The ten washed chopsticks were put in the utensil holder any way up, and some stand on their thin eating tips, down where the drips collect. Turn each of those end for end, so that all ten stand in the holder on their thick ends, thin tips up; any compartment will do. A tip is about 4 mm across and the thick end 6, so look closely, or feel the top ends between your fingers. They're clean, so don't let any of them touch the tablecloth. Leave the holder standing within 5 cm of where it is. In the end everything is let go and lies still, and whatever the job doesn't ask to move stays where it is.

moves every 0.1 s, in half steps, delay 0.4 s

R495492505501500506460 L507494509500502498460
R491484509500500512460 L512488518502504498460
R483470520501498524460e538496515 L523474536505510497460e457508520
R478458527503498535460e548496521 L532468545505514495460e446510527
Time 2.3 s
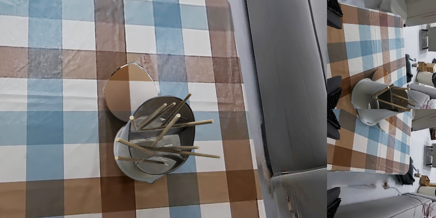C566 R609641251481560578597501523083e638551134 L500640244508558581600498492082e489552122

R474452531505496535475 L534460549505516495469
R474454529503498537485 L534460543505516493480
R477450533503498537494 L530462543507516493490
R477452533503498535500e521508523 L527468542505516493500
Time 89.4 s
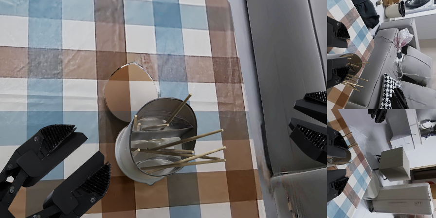C566 R578602283415532541548517586022e678541195 L513606269564539566571500430018e434531168

hold
hold
hold
hold
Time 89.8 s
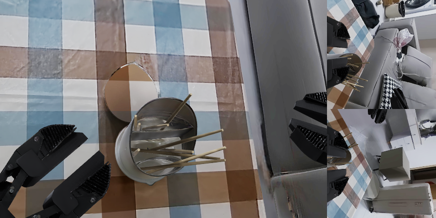C566 R578602283414531541548517586022e678541195 L513606269564539566571500430018e434531168

hold
hold
hold
hold
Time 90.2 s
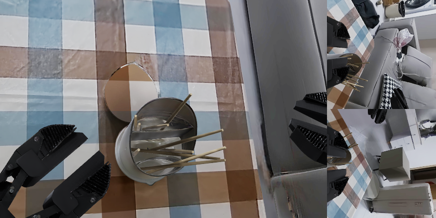C566 R578602283414531541548517586022e678541195 L513606269564539566571500430018e434531168

hold
hold
hold
hold
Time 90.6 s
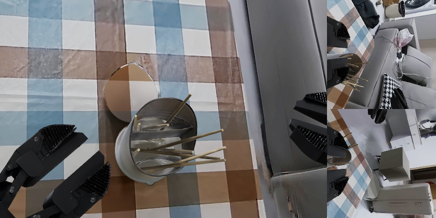C566 R578602283414531541548517586022e678541195 L513606269564539566571500430018e434531168

done
